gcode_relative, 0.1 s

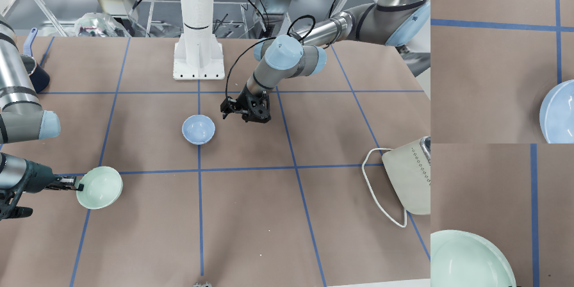R 671 -391 109, 0 24 -97, -2 -97 -24, 3. L 441 131 125, -1 -25 -97, -2 -97 25, 88. Camera 808 5 708, -42 7 -91, 6 100 5

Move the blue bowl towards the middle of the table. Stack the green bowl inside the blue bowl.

T1 G91 G1 X0.0 Y0.0 Z0.0 A0.0 B0.0 C0.0 S0.0
T2 G91 G1 X0.1 Y0.8 Z1.0 A0.0 B0.0 C0.0 S87.2
